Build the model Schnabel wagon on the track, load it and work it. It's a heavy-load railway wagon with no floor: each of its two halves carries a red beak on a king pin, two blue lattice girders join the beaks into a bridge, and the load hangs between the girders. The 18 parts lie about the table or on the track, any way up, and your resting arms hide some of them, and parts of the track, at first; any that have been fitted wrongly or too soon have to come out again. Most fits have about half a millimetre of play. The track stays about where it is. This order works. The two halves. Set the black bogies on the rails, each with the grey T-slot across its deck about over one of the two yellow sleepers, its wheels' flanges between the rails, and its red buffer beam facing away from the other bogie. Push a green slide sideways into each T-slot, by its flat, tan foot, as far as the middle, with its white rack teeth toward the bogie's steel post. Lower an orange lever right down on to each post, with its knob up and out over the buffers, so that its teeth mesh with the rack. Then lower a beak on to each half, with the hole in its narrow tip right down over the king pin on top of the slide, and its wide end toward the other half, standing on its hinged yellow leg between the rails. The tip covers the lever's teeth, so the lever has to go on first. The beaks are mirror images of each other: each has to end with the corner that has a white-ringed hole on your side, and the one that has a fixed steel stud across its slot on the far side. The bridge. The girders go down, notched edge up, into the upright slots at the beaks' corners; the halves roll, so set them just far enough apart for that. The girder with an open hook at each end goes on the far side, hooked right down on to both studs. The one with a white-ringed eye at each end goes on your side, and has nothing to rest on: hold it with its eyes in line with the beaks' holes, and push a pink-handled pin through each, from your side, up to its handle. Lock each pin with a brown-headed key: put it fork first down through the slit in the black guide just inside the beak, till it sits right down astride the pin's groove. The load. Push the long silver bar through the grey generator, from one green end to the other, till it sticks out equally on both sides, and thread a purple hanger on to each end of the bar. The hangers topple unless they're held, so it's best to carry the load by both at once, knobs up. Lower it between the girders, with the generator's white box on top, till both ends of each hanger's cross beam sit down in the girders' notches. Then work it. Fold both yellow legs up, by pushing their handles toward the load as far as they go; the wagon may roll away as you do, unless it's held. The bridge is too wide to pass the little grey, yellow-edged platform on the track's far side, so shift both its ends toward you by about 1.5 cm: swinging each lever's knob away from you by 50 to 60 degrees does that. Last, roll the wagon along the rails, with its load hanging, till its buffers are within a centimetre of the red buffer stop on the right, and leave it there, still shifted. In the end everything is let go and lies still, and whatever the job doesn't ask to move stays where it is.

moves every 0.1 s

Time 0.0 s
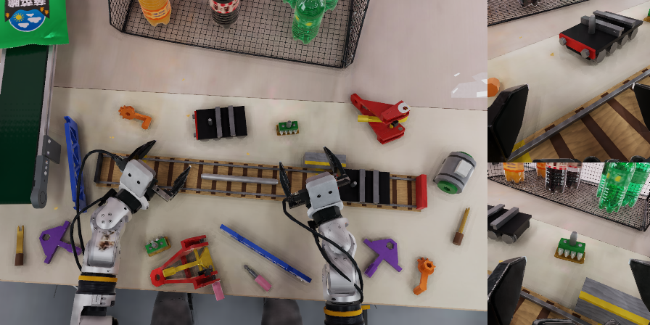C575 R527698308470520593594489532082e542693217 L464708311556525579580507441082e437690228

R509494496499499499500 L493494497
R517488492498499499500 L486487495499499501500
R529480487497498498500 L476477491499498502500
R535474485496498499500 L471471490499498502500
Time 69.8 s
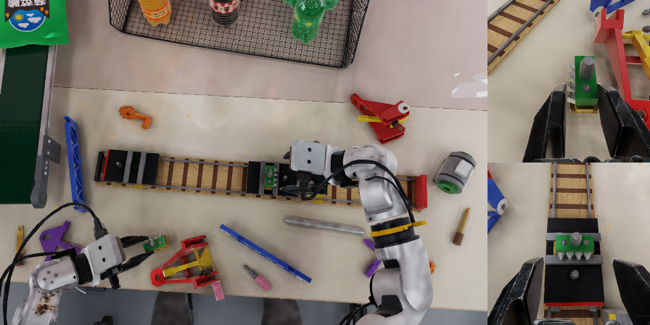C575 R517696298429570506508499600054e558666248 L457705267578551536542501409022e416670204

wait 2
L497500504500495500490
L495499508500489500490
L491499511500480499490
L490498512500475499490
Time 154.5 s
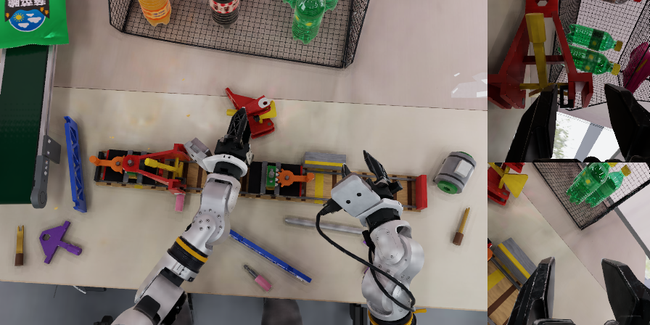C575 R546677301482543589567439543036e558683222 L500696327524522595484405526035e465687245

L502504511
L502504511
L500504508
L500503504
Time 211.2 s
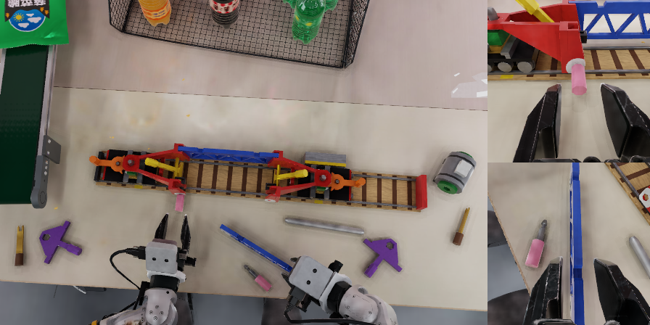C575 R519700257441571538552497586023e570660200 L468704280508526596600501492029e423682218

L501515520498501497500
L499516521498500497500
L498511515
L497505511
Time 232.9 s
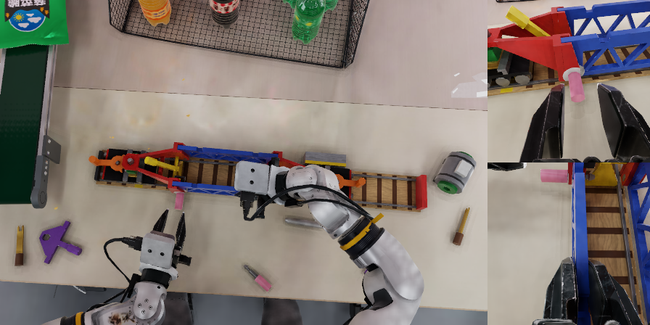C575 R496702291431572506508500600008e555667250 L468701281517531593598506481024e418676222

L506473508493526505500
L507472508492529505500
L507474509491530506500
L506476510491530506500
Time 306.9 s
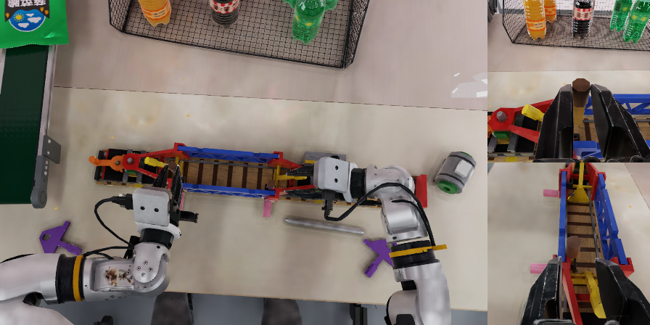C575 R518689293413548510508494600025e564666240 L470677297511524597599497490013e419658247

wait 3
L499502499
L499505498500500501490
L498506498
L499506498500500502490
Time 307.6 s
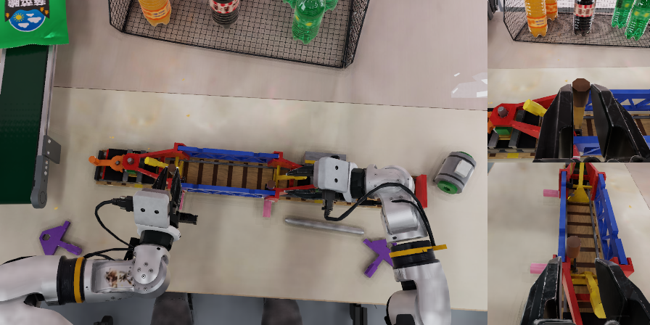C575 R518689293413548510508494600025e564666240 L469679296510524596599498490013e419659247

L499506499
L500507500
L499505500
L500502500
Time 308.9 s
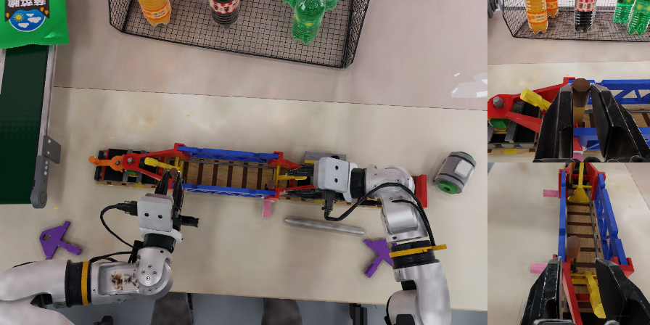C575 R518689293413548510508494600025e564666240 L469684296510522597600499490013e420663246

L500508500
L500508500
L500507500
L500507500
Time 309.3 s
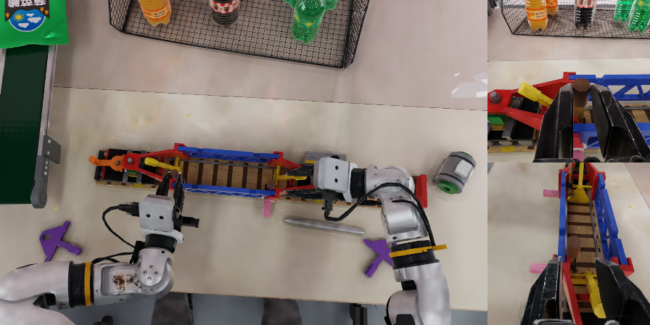C575 R518689293413548510508494600025e564666240 L469686296510522597600499490013e420664245

L500508500
L500508500
L500508500e500508494
L500508500e500508494
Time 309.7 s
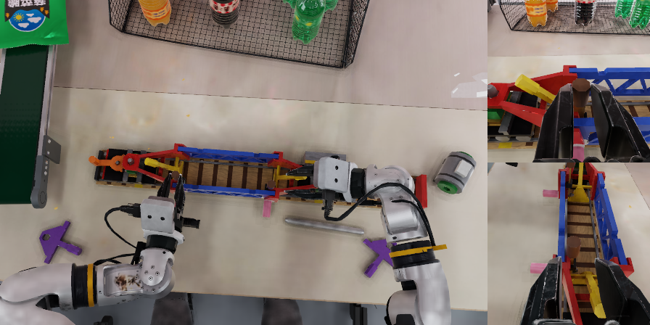C575 R518689293413548510508494600025e564666240 L469689296510523597600499490013e420666244

L500506501
L500505502
L500506501
L500506501
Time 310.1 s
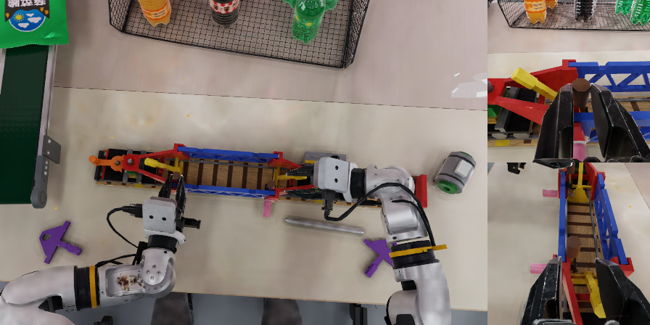C575 R518689293413548510508494600025e564666240 L469692296510522597600499490013e421668243

L500504500
L500503500
L499503499
L499504499
L500503499
L499503499
L499503499
L500503499
L500503499499501501514
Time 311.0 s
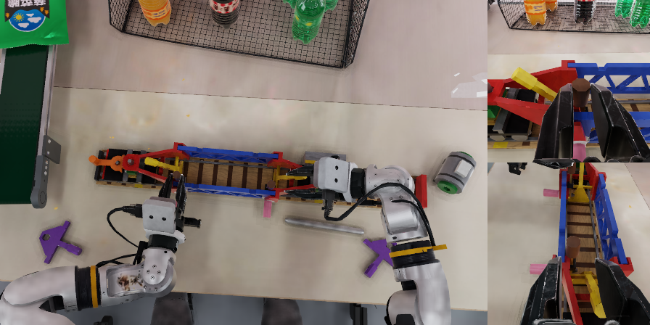C575 R518689293413548510508494600025e564666240 L469692297510521597599499490014e421669243

L500503499500501501514
L500502499500500500511
L501496501
L501495501
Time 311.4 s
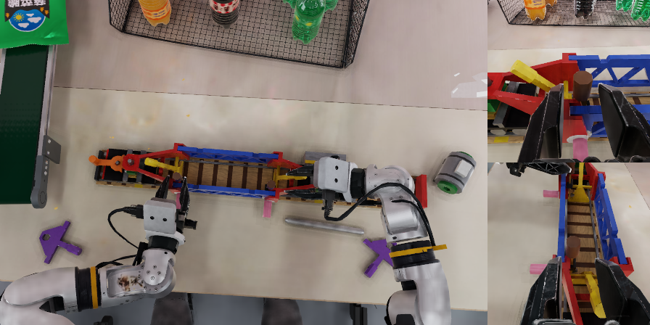C575 R518689293413548510508494600025e564666240 L469694296510523597599500490025e421669243

L501496501
L501497501
L500495494
L499494488
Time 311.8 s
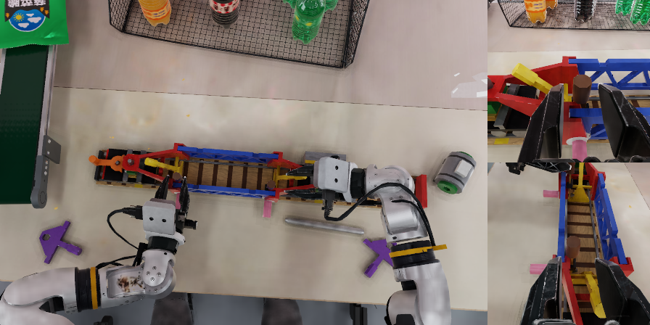C575 R518689293413548510508494600025e564666240 L469692295510522597600499490025e421669242

L499495485
L500499489
L500499491
L500499491
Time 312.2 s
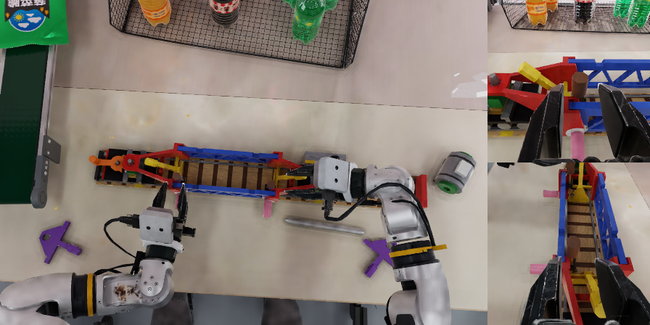C575 R518689293413548510508494600025e564666240 L469690292510521597599498490025e420669241

L500499490
L500499490
L499499490
L499500491
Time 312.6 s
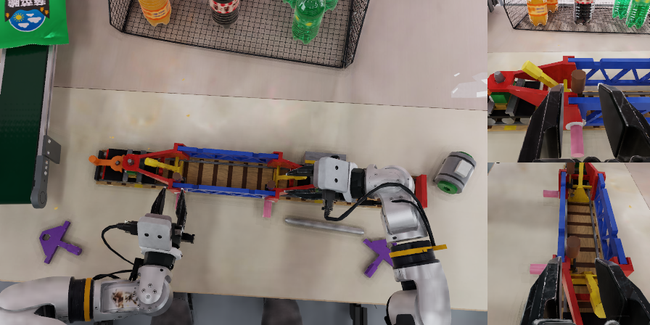C575 R518689293413548510508494600025e564666240 L469689289510521597599498490025e419668240

L499501494e497502492
L500502496e498503493
hold
hold
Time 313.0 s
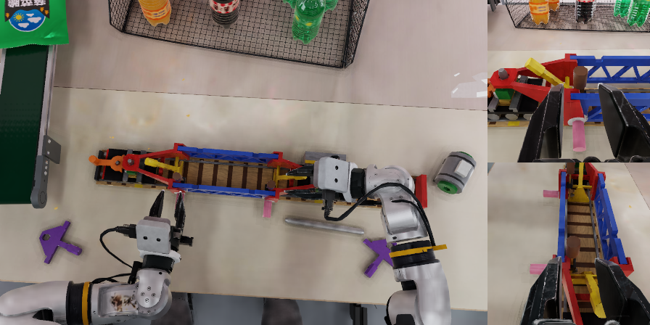C575 R518689293413548510508494600025e564666240 L468689288509521597600499491025e419669239

L501501499
L501502499
L501502499
hold
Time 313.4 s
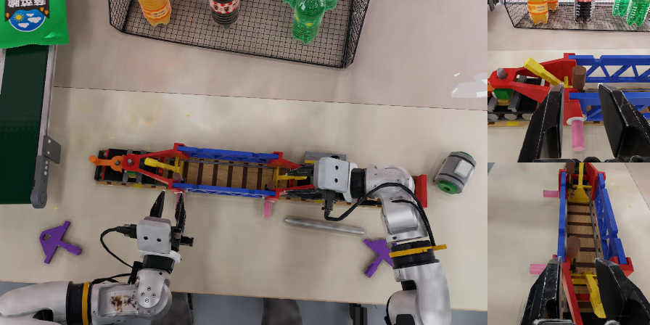C575 R518689293413548510508494600025e564666240 L468689288510521597600499490025e418668238

hold
R501490505500503501540 L492497501499503501500
R503481509500507501540 L484493502498505502500
R507471520501515503530 L473488503497507503500
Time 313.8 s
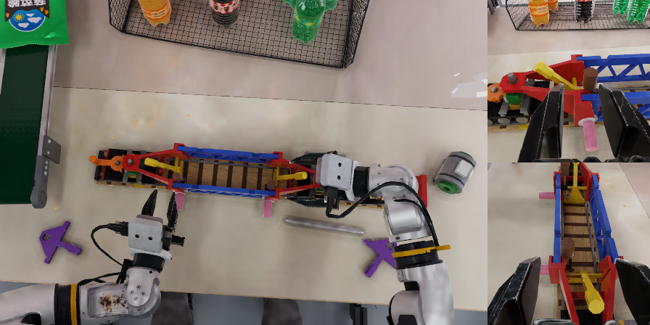C575 R519686294413548514513495599062e565665240 L464688289513523596599503486025e415662236

R511466530503521504511 L470484504497509502500
R519466538503529505500 L470484505497508502500
R526468542503533506500 L476486505497507500500
R534473540502535506500 L484491504498505499500
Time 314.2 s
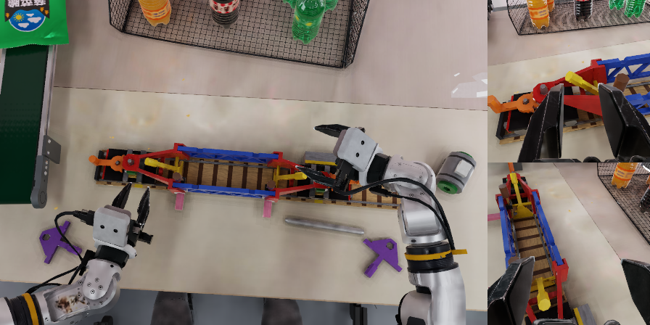C575 R527676307422543545546493588069e567661239 L454683290522527594597506476025e410646230

R540477538501536505500 L485492505499502500500
R547481532500536504500 L491496503
R551487527499536504500 L493498503
R556493521498536504500 L495499503
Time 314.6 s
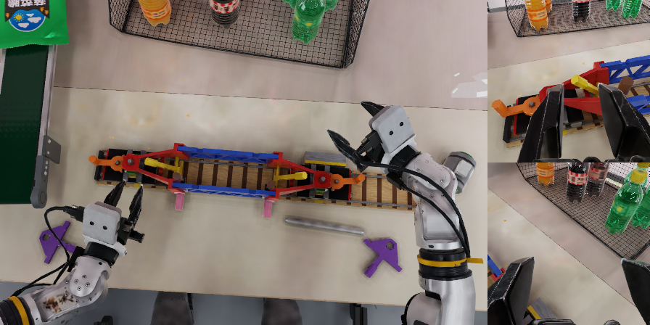C575 R543671318447541574580495560069e568660237 L453682290525527593596506473025e410642228

R558496516497536504500 L494500503
R562501508495537503500 L495499502
R564506502494537503500 L495499502
R565513494492536503500 L496499502
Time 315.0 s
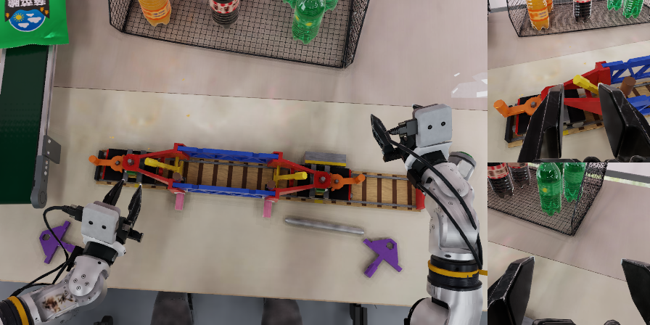C575 R564672320482545588598501520069e569660235 L452681291524527593596506473025e410641228

R564517488491535503500 L497500502
R562525480489535503500
R559529475489534503500
R553534470488531503500
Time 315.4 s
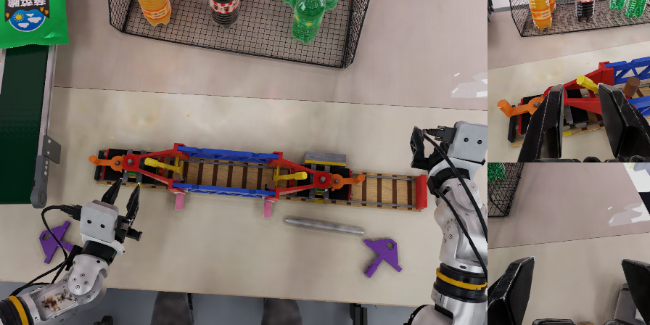C575 R583680314512554583599504483069e569662232 L451682291523527593596506474025e410641228

R550537468487530503500
R540538470488524502500
R533538473489520502500
R524535481491514501500
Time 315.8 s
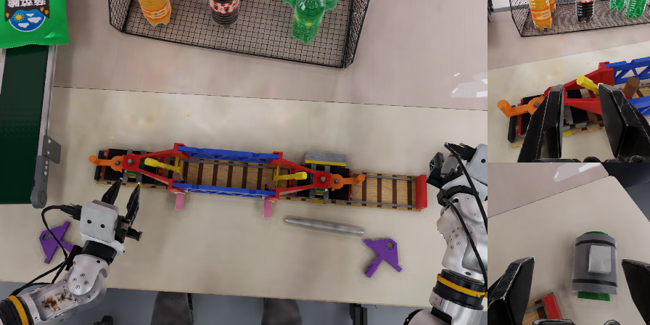C575 R597693303533566567589503454069e568666230 L451682291523527593596506474025e410641228

R519532488494511500500
R515525494496506498500
R510519498497503498500
R506510500498501498500
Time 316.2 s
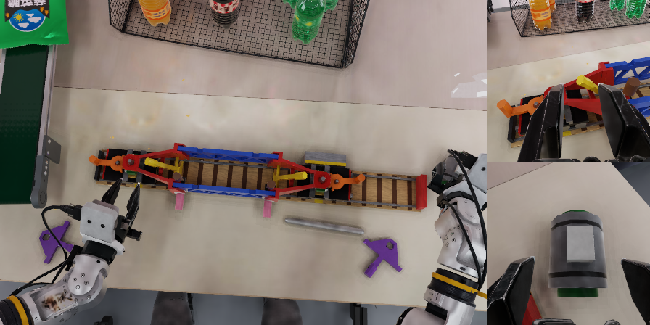C575 R602703300538571560584502445069e567668231 L451682291523527593596506474025e410641228

R503505500
hold
hold
hold
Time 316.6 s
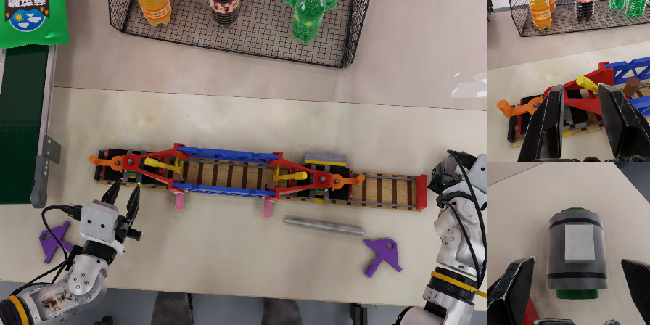C575 R602704300538571560583501445069e567669232 L451682291523527593596506474025e410641228

R504510506
R507519512
R508519509
R507514504
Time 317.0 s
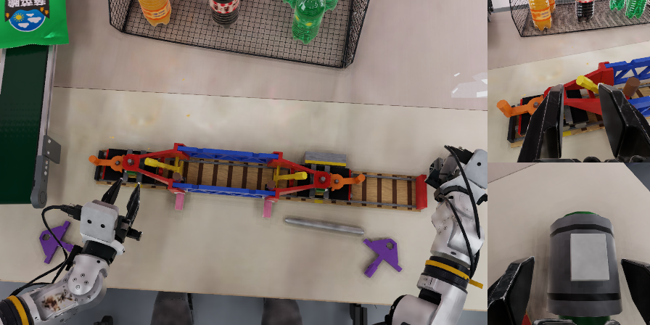C575 R604709304538570560583501445069e565668236 L451682291523527593596506474025e410641228

R505509503
R504507506
R505508505
R504506502
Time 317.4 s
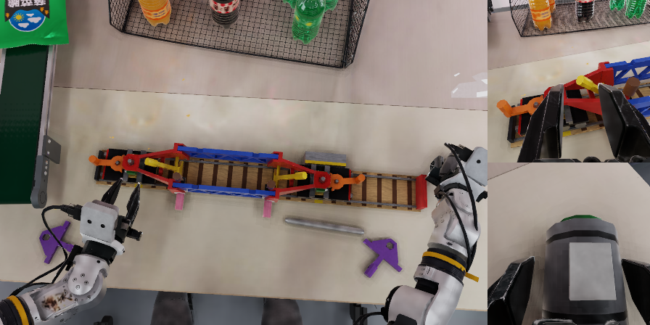C575 R605711306539570560583501445069e564668239 L451682291523527593596506474025e410641228

R502504500
R500501500499499498460
R499500501500499499460
R499500501500499499460
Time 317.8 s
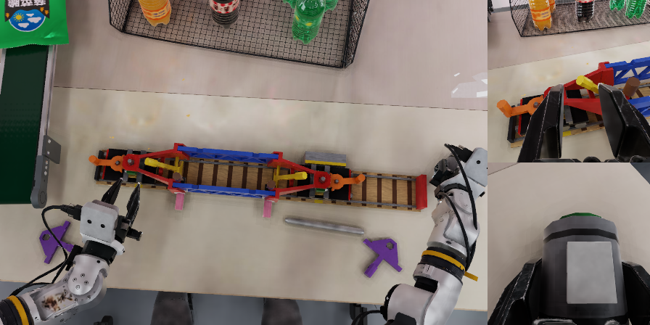C575 R605712305539571559583501445052e563668240 L451682291523527593596506474025e410641228

R499500501500499499460
R499500500500499499460
R499500500500499499460
R499488500
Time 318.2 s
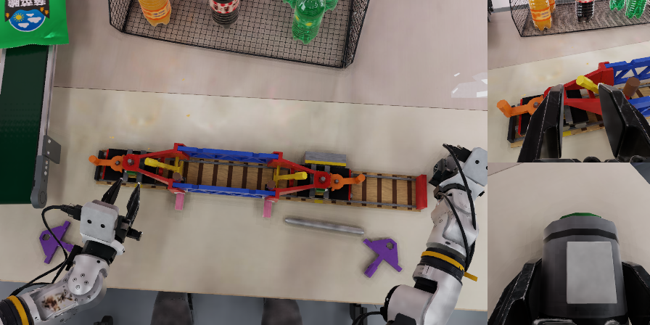C575 R605712306539570560584500446052e563668240 L451682291523527593596506474025e410641228

R500476499
R501477500
R501484502
R500494502
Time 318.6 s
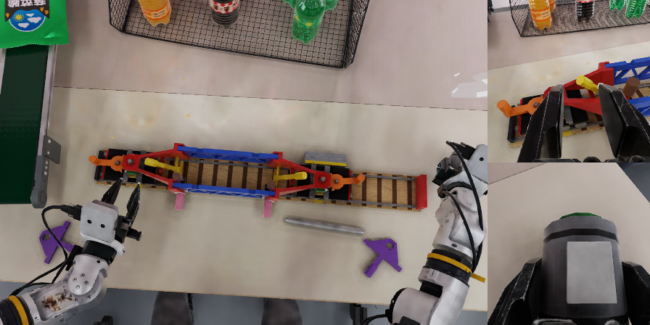C575 R605707305539571559584498446052e565666238 L451682291523527593596506474025e410641228

R501493502
R502493502
R502493502
R502495501
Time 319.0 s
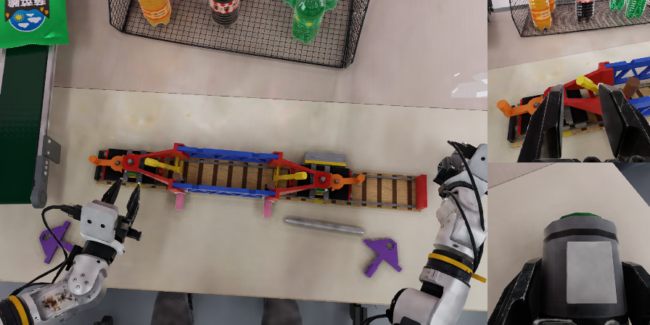C575 R605706305539571559584499446052e565666238 L451682291523527593596506474025e410641228

R501497501
R500498501
hold
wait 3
R496489499500498500490
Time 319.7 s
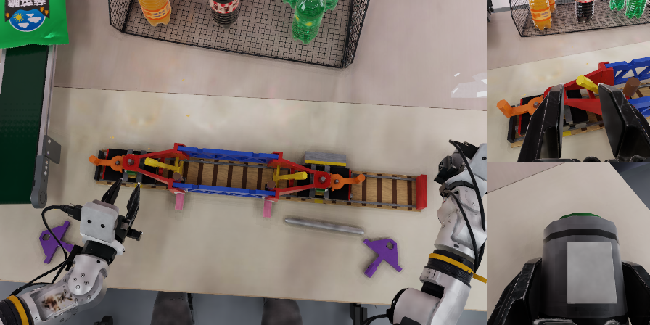C575 R605705305539570560584500446052e565666238 L451682291523527593596506474025e410641228

R492479498500496500490
R477472493499489500490
R464471490499483501490
R446472487499475501490
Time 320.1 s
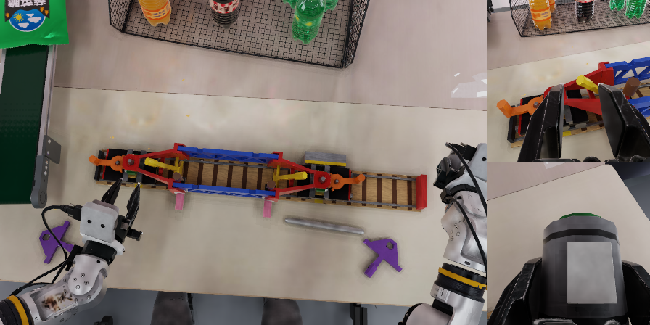C575 R600698303533571563589498455052e568665233 L451682291523527593596506474025e410641228

R436473485500470501490
R428479482500466502490
R427482481500465502490
R426485480501465502490
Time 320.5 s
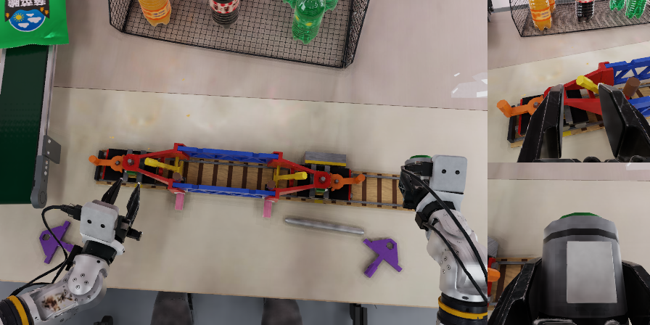C575 R577690297507572569600498491052e571663223 L451682291523527593596506474025e410641228

R427489479501465501490
R427493478501465502490
R429496478500466501490
R430499477500466502490
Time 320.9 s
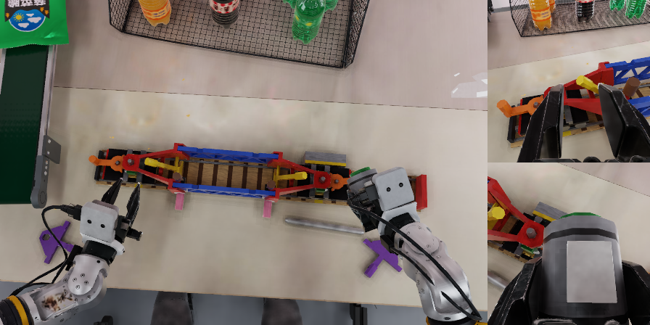C575 R548687290473571565592499539052e572660219 L451682291523527593596506474025e410641228

R430503476499466501490
R431506476499465501490
R433508478500466500490
R434515476498467500490
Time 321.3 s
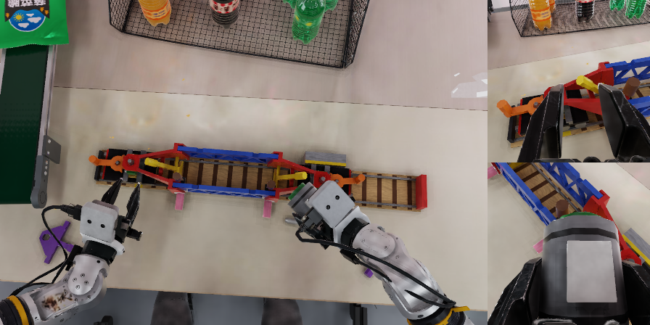C575 R523687283448570548567498575052e571660225 L451682291523527593596506474025e410641228

R433518475498467500490
R434524475497467500490
R436529474496468499490
R445532479497472499490
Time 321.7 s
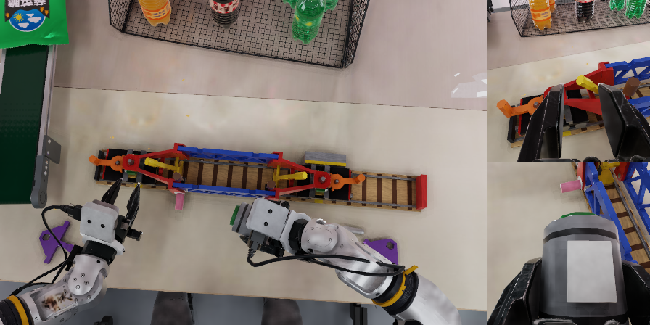C575 R498692275432570522531499595052e565665238 L451682291523527593596506474025e410641228

R454535482497477498490
R468535489499484498490
R475532492500487499490
R487527497500493500490
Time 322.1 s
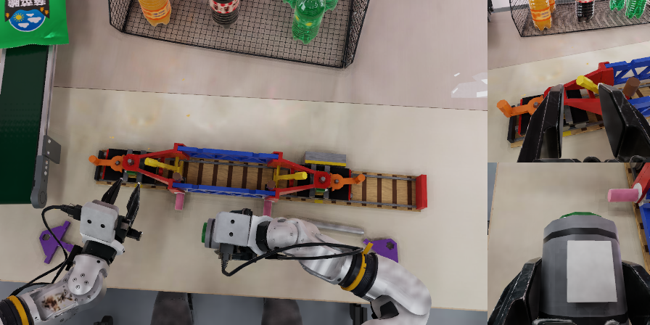C575 R488702271430571508512501599052e559670244 L451682291523527593596506474025e410641228

R491521499500496501490
R495515501
R496512500
R496511500
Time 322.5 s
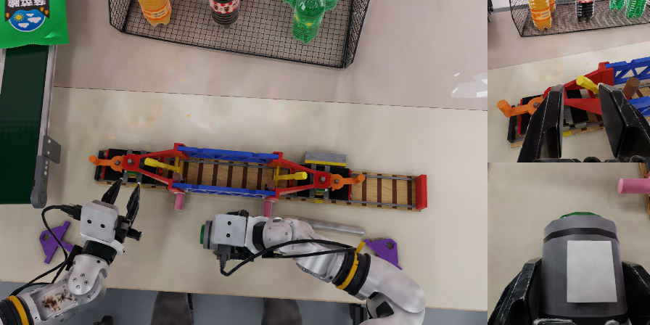C575 R486709271430571506509500600052e557672244 L451682291523527593596506474025e410641228

R496511499
R496508499
R497506500
R496504499
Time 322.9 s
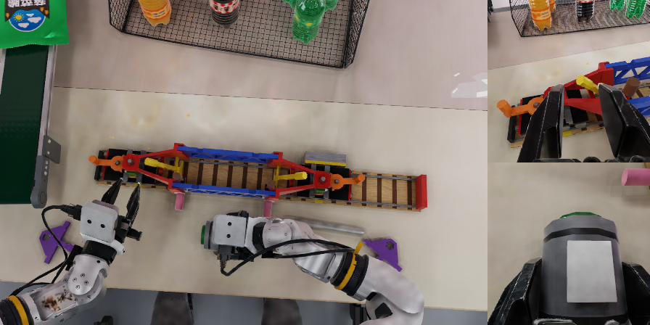C575 R486711271430571506509500600052e557673243 L451682291523527593596506474025e410641228

R496504499
R496503499
R496502499
R496501498
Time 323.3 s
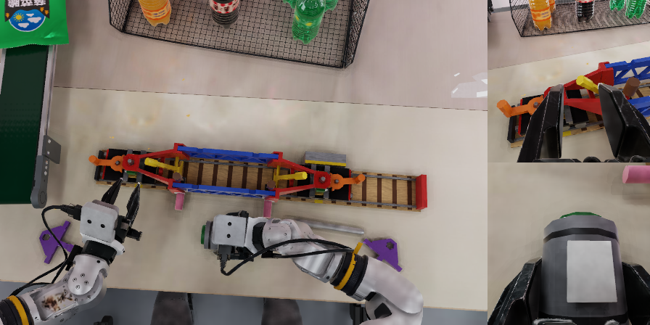C575 R486712271430571506509500600052e557673243 L451682291523527593596506474025e410641228

R496501498
R496500498
R498500499
hold
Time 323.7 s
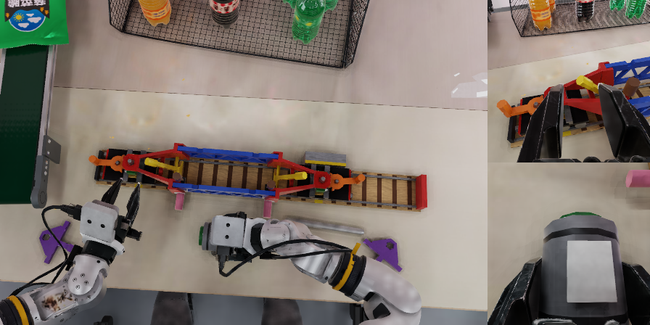C575 R485712270429571505508501600052e557674243 L451682291523527593596506474025e410641228

hold
R500501501500500500518
R500501501500500500518
R500500501500500500515
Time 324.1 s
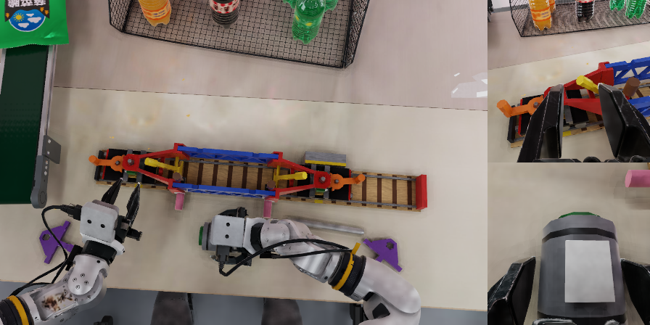C575 R485712271429571505508501600068e557674243 L451682291523527593596506474025e410641228

hold
hold
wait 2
R506493499
R513486499
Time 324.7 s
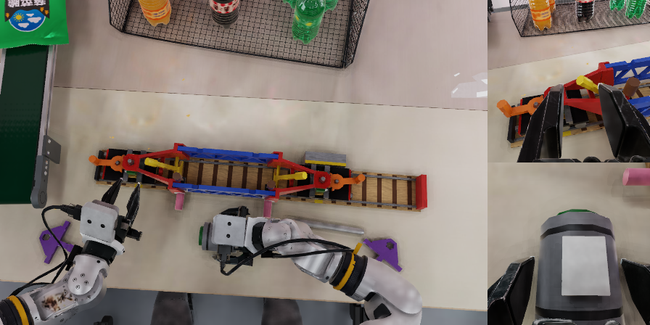C575 R486712271430571506508500600068e557674243 L451682291523527593596506474025e410641228

R516479498
R514477496
R508484496
R503491497
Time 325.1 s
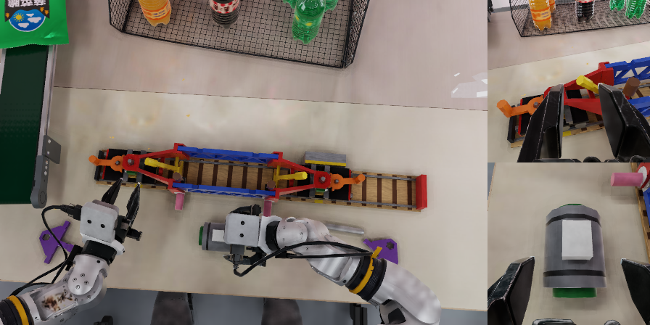C575 R491705271430571506508500600068e561669241 L451682291523527593596506474026e410641228

R499497498
hold
hold
hold
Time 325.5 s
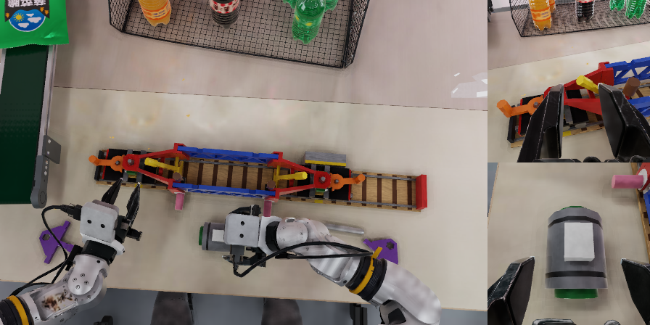C575 R491705270429571505508500600068e562669241 L451682291523527593596506474026e410641228

hold
hold
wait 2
R506491501
R511481501500500499500
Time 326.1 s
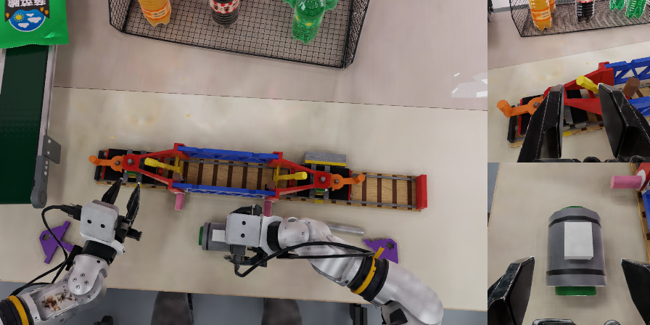C575 R492703271430571506508500600068e563667241 L451682291523527593596506474026e410641228

R524475501500501498500
R533473500
R548476501499501498500
R555477502500501499500
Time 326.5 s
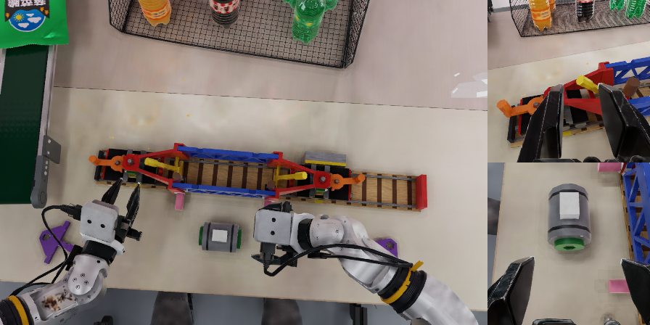C575 R507695270433574506510501599068e569657234 L451682291523527593596506474026e410641228

R561481505500501498460
R561483507501501499460
R563488509502501499473
R566492509502502499492
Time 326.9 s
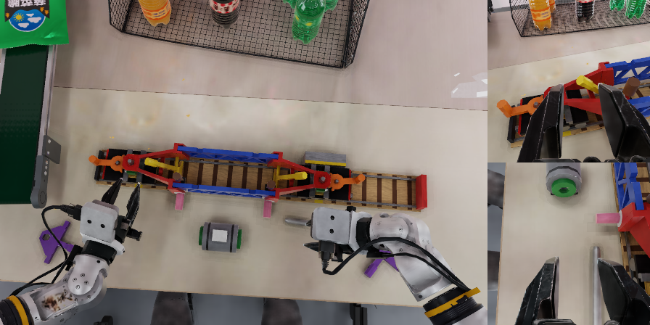C575 R529691270436577505512503599029e574646224 L451682291523527593596506474026e410641228

R568499510503502498500
R569505511503502497500
R562516509502502496500
R555525506500502495500
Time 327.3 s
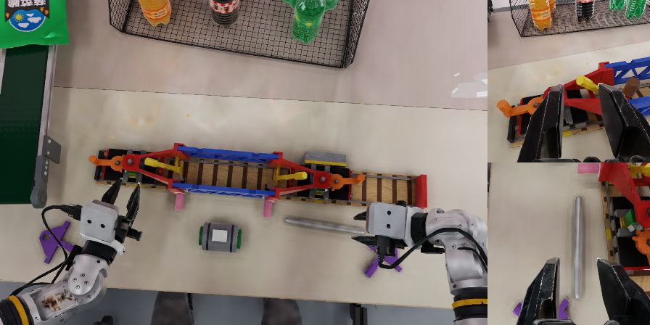C575 R549693274436576509513499599028e574649223 L451682291523527593596506474026e410641228

R540531502499502495500
R528533500499502495500
R516528498499502496500
R509522498499502496500
